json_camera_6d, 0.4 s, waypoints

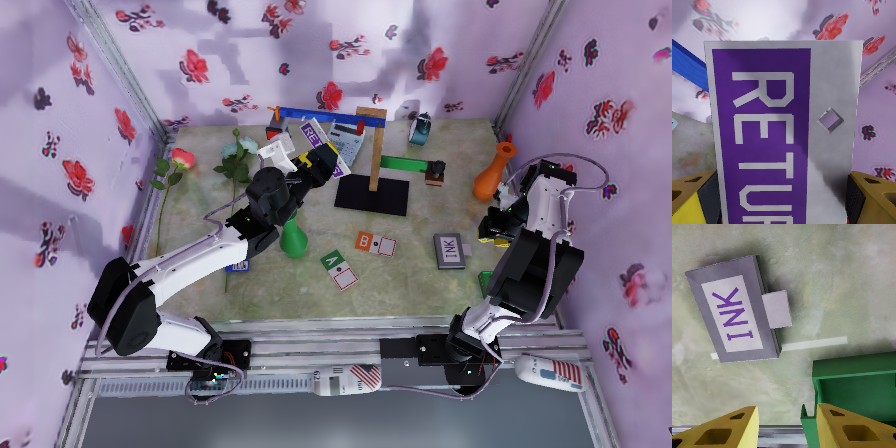R 385 39 911, -17 48 86, 97 24 6, 28. L -31 -160 796, 50 -77 40, 56 -7 -83, 60. Camera 942, -2 -51 -86
{"right": {"position": [0.385, 0.039, 0.911], "rotation": [0.176, -0.843, 0.509, 0.970, 0.236, 0.056], "gripper": 0.028}, "left": {"position": [-0.031, -0.160, 0.796], "rotation": [-0.666, -0.631, -0.397, 0.557, -0.069, -0.827], "gripper": 0.060}}

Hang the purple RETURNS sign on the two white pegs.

{"right": {"position": [0.445, 0.099, 0.901], "rotation": [0.012, -0.732, 0.681, 1.000, 0.012, -0.005], "gripper": 0.027}, "left": {"position": [-0.035, -0.165, 0.824], "rotation": [-0.812, -0.534, -0.237, 0.464, -0.343, -0.816], "gripper": 0.050}}
